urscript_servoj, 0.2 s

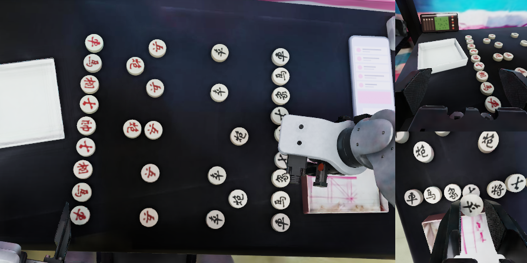R joints -49 -77 56 -2 23 23 59, 246 -203 50, 1 32 -95, 99 -12 -3, 25. L joints 53 18 -9 -42 -7 -7 -1, 164 147 92, 95 -12 -29, -13 -99 -1, 82. Camera 142 9 701, 20 -10 -97, 4 -99 11
servoj([-0.8481, -1.3360, 0.9774, -0.0402, 0.4052, 0.4000, 1.0349]) # right
rq_move(177) # right
servoj([0.9257, 0.3217, -0.1526, -0.7284, -0.1258, -0.1162, -0.0221]) # left
rq_move(0) # left

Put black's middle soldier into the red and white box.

servoj([-0.7550, -1.4328, 0.9458, 0.1469, 0.4253, 0.0925, 1.0964]) # right
rq_move(215) # right
